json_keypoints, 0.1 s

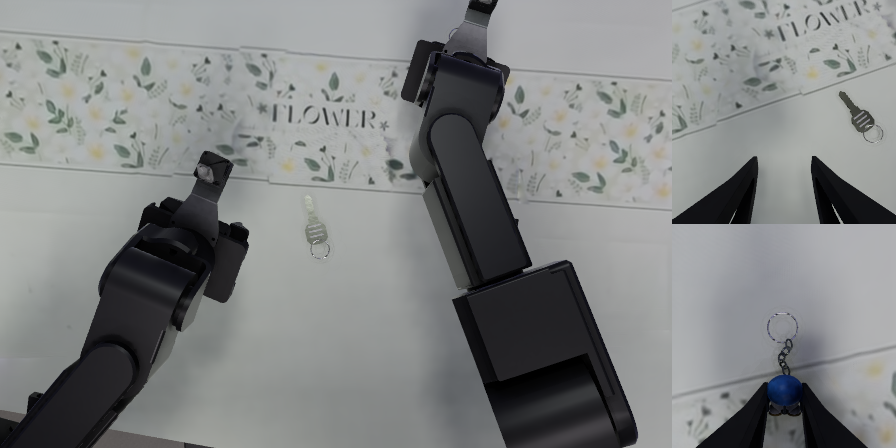R 633 -117 14, 39 -14 -91, -32 -95 1, 25. L 455 151 76, 41 -18 -90, -40 -91 0, 41. Camera 395 41 778, 8 -2 -100, -2 -100 2
{"right": {"points": [586.5, -100.2, 123.4, 640.3, -95.2, 13.9, 625.9, -138.0, 14.2]}, "left": {"points": [406.4, 173.1, 183.4, 442.8, 123.2, 76.0, 467.6, 179.4, 75.8]}}

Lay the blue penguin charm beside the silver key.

{"right": {"points": [568.3, -96.9, 145.0, 622.7, -91.9, 36.4, 612.7, -129.0, 36.5]}, "left": {"points": [406.3, 172.6, 183.5, 442.3, 121.8, 76.1, 468.0, 179.8, 75.9]}}
